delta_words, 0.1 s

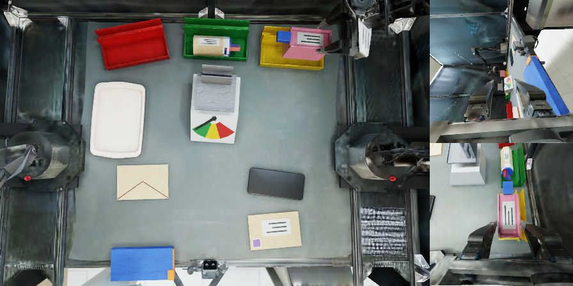R 287 579 314, -62 78 5, 7 -1 100, 53. L -188 601 -329, 89 1 45, 0 100 -2, 46. Camera 705, 2 100 7, 100 -2 0

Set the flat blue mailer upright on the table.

R right 0 tipaway 0 close 12 L right 11 down 21 near 12 tipaway 1 tipright 1 close 1
